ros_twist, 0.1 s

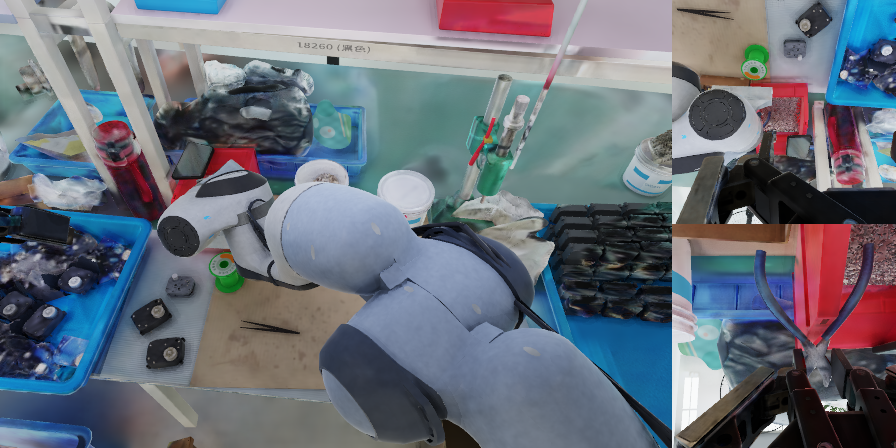R 721 229 147, 87 -2 -50, 2 100 -1, 26. L 347 361 411, 48 -2 -88, -1 100 -2, 88. Camera 53 -11 811, 63 2 -77, 3 -100 0

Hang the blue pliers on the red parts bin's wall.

right_twist: {linear: {x: 0.001, y: -0.002, z: 0.003}, angular: {x: 0.00, y: 0.00, z: 0.00}}
right_gripper: {position: 0.000}
left_twist: {linear: {x: 0.000, y: 0.000, z: 0.000}, angular: {x: 0.00, y: 0.00, z: 0.00}}
left_gripper: {position: 0.088}
